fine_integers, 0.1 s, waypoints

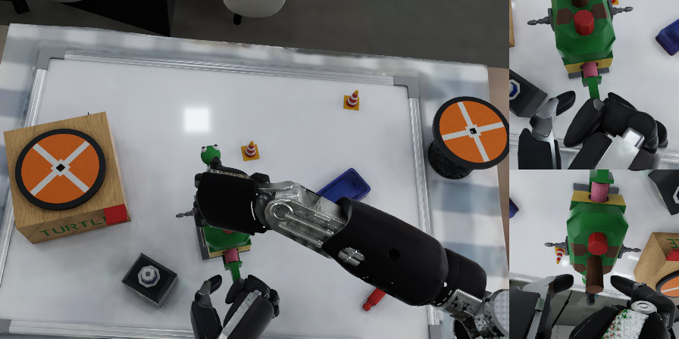R 391 79 167, 45 21 -87, -42 91 0, 39, tips 16 13 148, -2 74 142, -6 41 89, -15 37 86, -37 37 81. L 295 46 107, 61 11 -79, 18 -98 0, 35, tips 43 15 136, 57 73 125, 45 47 85, 53 47 79, 68 35 63. Camera 133 65 881, 39 -3 -92, 12 -99 8
39117,7854,16655,-5709,25704,1545,3870,1552,1289,14791,-190,7355,14204,-605,4053,8860,-1537,3735,8630,-3683,3673,8112,29476,4636,10697,-29098,-2584,-9997,3537,4298,1462,13612,5672,7310,12456,4456,4675,8461,5325,4691,7933,6767,3516,6255

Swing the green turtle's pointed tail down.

39226,7879,16533,-5718,25666,1452,3342,1551,1280,14792,-199,7434,14223,-605,4053,8860,-1537,3735,8630,-3683,3674,8112,29469,4576,10632,-29109,-2607,-9958,3288,4301,1452,13613,5696,7385,12475,4456,4675,8461,5325,4691,7933,6767,3516,6255
